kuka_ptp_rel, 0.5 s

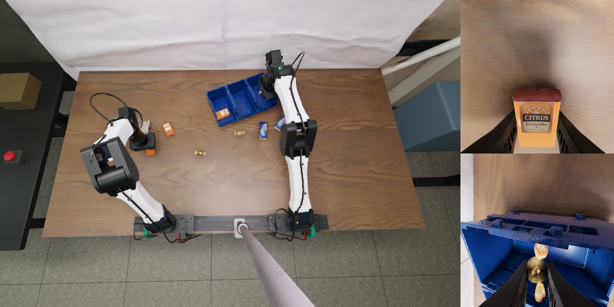R joints 8 151 145 -62 -3 78, 585 -158 82, 36 10 -93, -87 -33 -37, 19. L joints 19 116 73 -46 0 14, 334 372 16, 1 0 -100, 11 -99 0, 37. Camera 24 -4 913, 29 1 -96, -1 -100 -1

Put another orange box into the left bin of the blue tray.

R: PTP_REL {A1 1.17, A2 2.94, A3 -4.23, A4 4.10, A5 2.54, A6 1.53}
R: GRIP(0.0)
L: GRIP(0.0)
